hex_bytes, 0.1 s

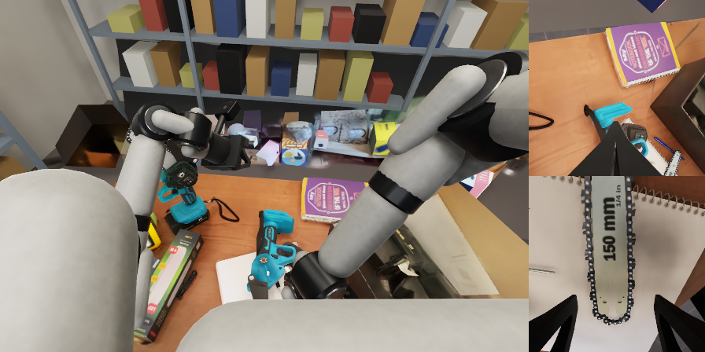R 80 613 145, -1 100 0, 48 0 -88, 61. L -40 414 447, 56 73 38, 81 -40 -42, 0. Base. Camera 672, 0 72 70, 100 0 0

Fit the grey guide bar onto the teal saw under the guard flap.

80B7F48098008008004DC800800800800800800FFF800800800
